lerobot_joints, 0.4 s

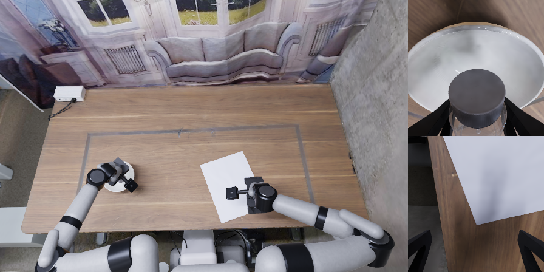R joints -54 74 -75 -142 -7 58 -59, 293 -184 140, -3 0 -100, 100 0 -3, 89. L joints -12 75 -17 -113 -45 -19 -70, 437 381 81, 17 22 -96, -76 65 2, 45. Camera 37 5 1221, 45 -1 -89, -4 -100 -1
{"right_j1.pos": -54.3, "right_j2.pos": 74.2, "right_j3.pos": -75.4, "right_j4.pos": -142.3, "right_j5.pos": -6.5, "right_j6.pos": 57.9, "right_j7.pos": -58.6, "right_grip.pos": 99, "left_j1.pos": -11.5, "left_j2.pos": 75.4, "left_j3.pos": -17.0, "left_j4.pos": -113.1, "left_j5.pos": -44.8, "left_j6.pos": -18.5, "left_j7.pos": -70.1, "left_grip.pos": 50}

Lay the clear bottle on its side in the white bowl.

{"right_j1.pos": -54.3, "right_j2.pos": 74.2, "right_j3.pos": -75.4, "right_j4.pos": -142.3, "right_j5.pos": -6.5, "right_j6.pos": 57.9, "right_j7.pos": -58.6, "right_grip.pos": 99, "left_j1.pos": -10.0, "left_j2.pos": 71.9, "left_j3.pos": -17.6, "left_j4.pos": -110.4, "left_j5.pos": -48.1, "left_j6.pos": -19.3, "left_j7.pos": -68.3, "left_grip.pos": 38}
